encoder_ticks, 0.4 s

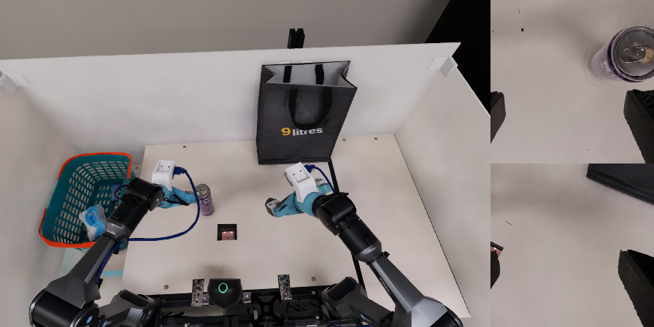R joints 27 60 -57 -4 54 6, 264 -156 383, 57 26 -78, 42 -91 1, 94. L joints -25 75 -65 7 62 -18, 292 184 335, 40 -5 -92, -14 -99 0, 94. Camera -87 -21 1114, 54 -2 -84, -5 -100 -1
2357,2727,1395,2003,2661,2112,94,1758,2902,1313,2133,2748,1839,94

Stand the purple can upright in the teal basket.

2359,2728,1400,2007,2652,2114,95,1597,2941,1280,2205,2718,1707,95
